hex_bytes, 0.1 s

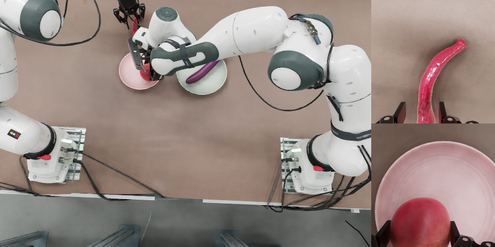R -155 1019 518, -29 95 -10, -34 -1 94, 75. L -236 1020 755, 4 97 -25, 97 3 24, 46. Camera 1064, 0 96 27, 100 -1 0

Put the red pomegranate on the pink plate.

8008008008008008009B68038028357FB8008097C1
